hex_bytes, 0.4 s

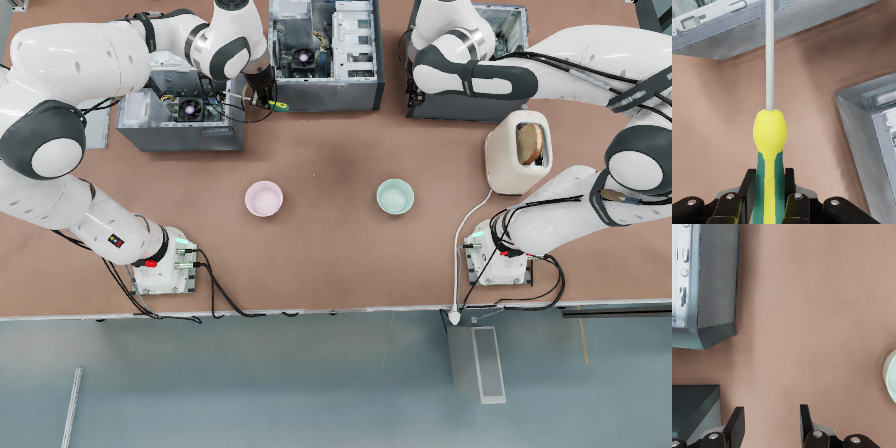R 222 903 619, 1 100 -1, 5 -1 -100, 44. L -190 944 626, 3 100 -1, 30 0 95, 24. Camera 1144, 1 97 26, 100 -1 0

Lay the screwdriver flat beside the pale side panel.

800800800800800800817AD47657C37E67D29ACFFF
